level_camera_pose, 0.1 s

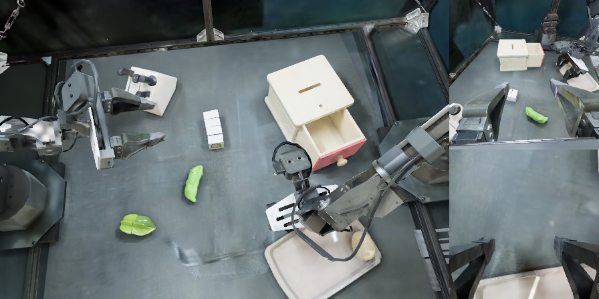R 121 780 221, -18 92 34, 94 6 34, 63. L -137 574 321, 91 31 28, 32 -7 -95, 63. Camera 832, -2 91 42, 100 2 0
R530695305482592534594506534063 L466644330591531528532493405063

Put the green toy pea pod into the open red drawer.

R524693305484592537595505530063 L464637331591530528533489406063
